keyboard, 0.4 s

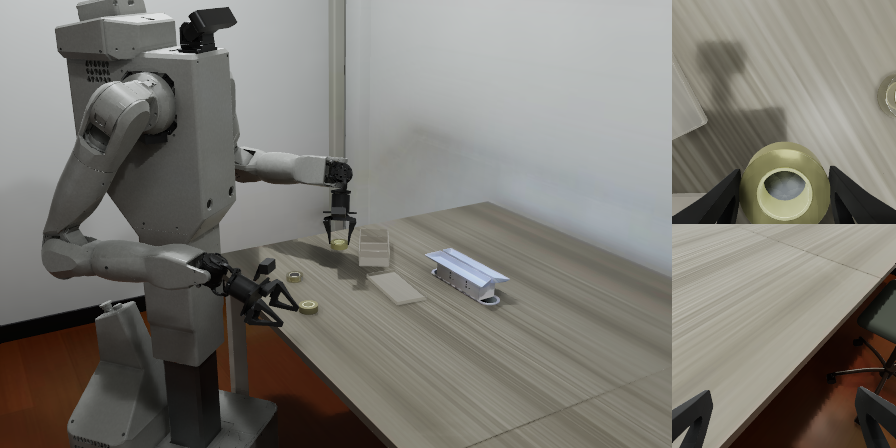R -117 762 1469, 86 39 -32, -34 -1 -94, 89. L 10 789 2013, -4 94 -33, -100 -2 6, 54. Camera 901, 0 34 94, 100 0 0

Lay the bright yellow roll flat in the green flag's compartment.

L> d39 r4 w30 i1 q1 x11
